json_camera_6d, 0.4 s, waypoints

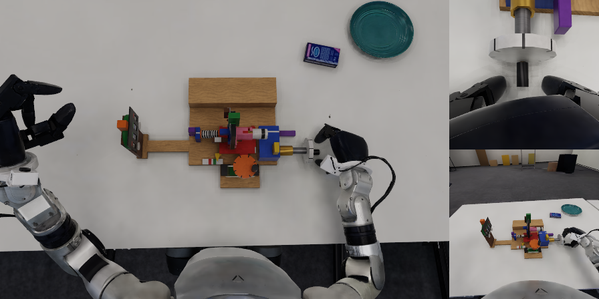R 239 4 824, -50 11 86, 0 -99 13, 39, tips -20 57 120, -22 111 120, -53 46 56. L -234 -75 469, 81 -53 27, -17 -65 -74, 25, tips 7 67 123, 13 107 122, 51 52 62. Camera 832, 0 -22 -98
{"right": {"position": [0.239, 0.004, 0.824], "rotation": [-0.867, -0.065, -0.494, 0.001, -0.992, 0.129], "gripper": 0.039, "thumb": [-0.020, 0.057, 0.120], "index": [-0.022, 0.111, 0.120], "middle": [-0.053, 0.046, 0.056]}, "left": {"position": [-0.234, -0.075, 0.469], "rotation": [-0.565, -0.555, 0.611, -0.171, -0.645, -0.744], "gripper": 0.025, "thumb": [0.007, 0.067, 0.123], "index": [0.013, 0.107, 0.122], "middle": [0.051, 0.052, 0.062]}}

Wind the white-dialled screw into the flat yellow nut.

{"right": {"position": [0.231, 0.005, 0.829], "rotation": [-0.866, -0.063, -0.496, -0.001, -0.992, 0.127], "gripper": 0.036, "thumb": [-0.020, 0.056, 0.120], "index": [-0.022, 0.111, 0.120], "middle": [-0.053, 0.046, 0.056]}, "left": {"position": [-0.234, -0.075, 0.469], "rotation": [-0.566, -0.556, 0.609, -0.170, -0.644, -0.746], "gripper": 0.030, "thumb": [0.007, 0.067, 0.123], "index": [0.012, 0.106, 0.121], "middle": [0.051, 0.052, 0.062]}}
